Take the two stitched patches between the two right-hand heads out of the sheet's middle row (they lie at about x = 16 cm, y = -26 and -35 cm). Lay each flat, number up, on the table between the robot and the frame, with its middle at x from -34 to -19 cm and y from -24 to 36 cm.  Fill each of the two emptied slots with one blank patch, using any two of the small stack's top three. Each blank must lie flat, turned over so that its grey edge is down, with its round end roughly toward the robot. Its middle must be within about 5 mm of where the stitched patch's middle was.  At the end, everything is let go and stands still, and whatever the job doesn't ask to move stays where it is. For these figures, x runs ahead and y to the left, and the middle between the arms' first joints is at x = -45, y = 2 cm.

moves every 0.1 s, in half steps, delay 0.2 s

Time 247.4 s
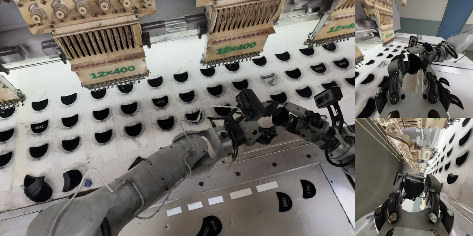C562 R562636330416480551486598514054e666615247 L567634324592488537537493407044e455607252

hold
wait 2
R513506507 L481494494
R526510512 L460488488
R527514516503502486500 L440484483
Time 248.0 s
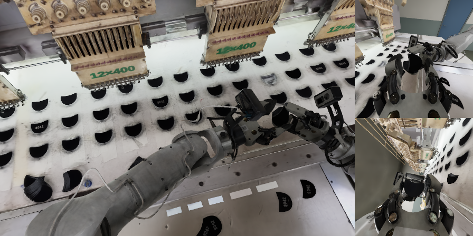C562 R563636330416480550485598514054e666615247 L566634324592488537537492407054e454607251

R521512515507502475500 L435478478
R516506511507502475500 L439480479
R517510516508502471500 L442480482
R521514519512502464500 L441480480
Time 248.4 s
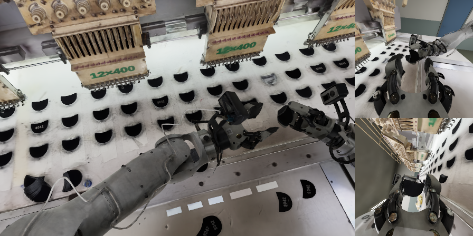C562 R567639333415488551497599517054e669611248 L555632320592488538537492407054e446604246

R523514525512502462500 L464486488e475496472
R521512527512502464500 L488494498e493506486
R519514528512502464500
R518516530512502462500
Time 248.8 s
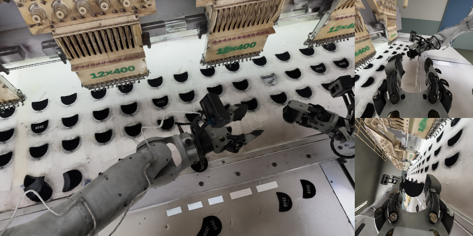C562 R571643337415507552522595523054e672604250 L546629317592488538537493407054e439601241

R516514532512502462500
R515514534512502464500
R513516533512500464500
R511520535512500464500
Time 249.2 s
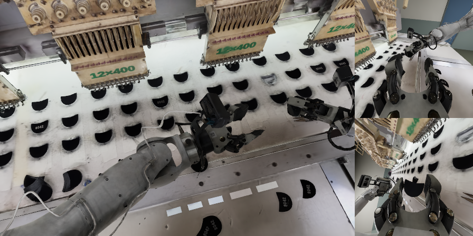C562 R575648343420527554548583529054e673600253 L546629317592488538537492407054e439602240

R508520538512502464500e485524513
R508520540512502464500
R508516542511502466500
R507518544512502464500
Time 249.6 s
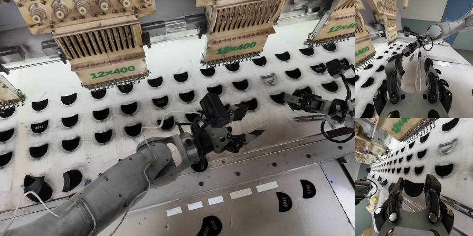C562 R578653350431544557569563535054e671602256 L546629317592488538537493407054e439602240

R503520544512502464500
R501520545511502466500
R498520547509502465500
R498522547510502463500
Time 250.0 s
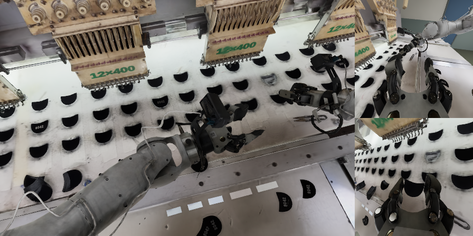C562 R581658359446556562584539538054e666607261 L546629317592488538537493407054e439602240

R496520548512500464500
R494520548512500464500
R494520550510502463500
R491520551510502463500
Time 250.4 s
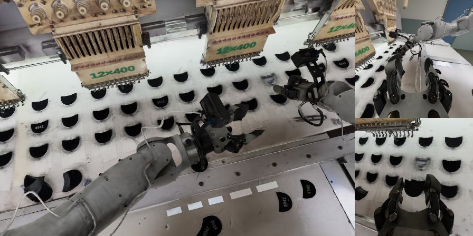C562 R582663368464564568592511539054e658611269 L546629317592488537537493407054e439602240

R492510531506500479500
R490508527504500493500
R496512530504502493500
R492512529502500492500
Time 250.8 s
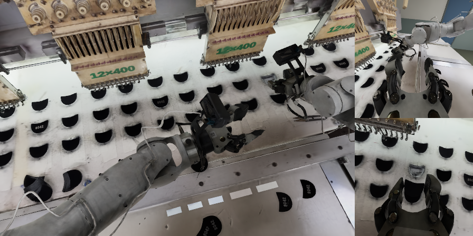C562 R581667376477566571592491538054e650612276 L546629317592488537537493407054e439602240

R493510523
R497504516500500498500
R497504514
R495504513e485510503
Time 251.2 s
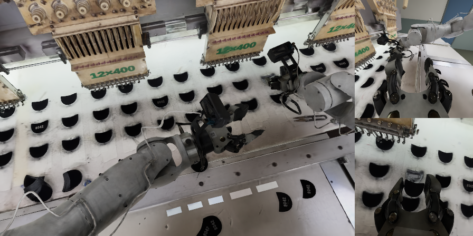C562 R580669381480567572592487538054e646613279 L546629317592488537537493407054e439602240

R495504513
R496506511
R498508510
R498504512
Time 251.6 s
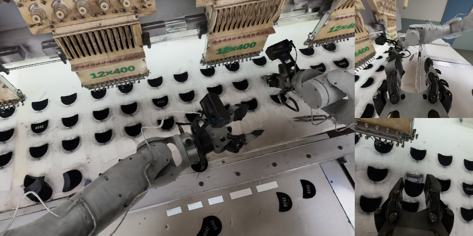C562 R580670384480567572592486538054e644614280 L546629317592488537537493407054e439602240

R498500510
R497498505
hold
hold
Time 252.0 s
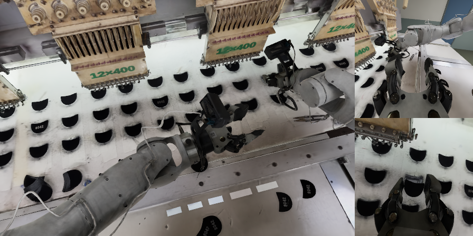C562 R580671386480567572592486538054e642615281 L546629317592488537537493407054e439602240

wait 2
R496502509
R495504515
R493504515
R495504513
R496502509
